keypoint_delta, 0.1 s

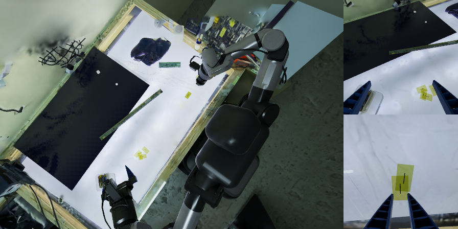R 197 1100 354, 0 100 0, 62 0 78, 23. L -254 864 -161, -40 60 69, 87 1 49, 101. Camera 1114, 0 99 13, 100 0 0

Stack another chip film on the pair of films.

R500497500504500505496500495
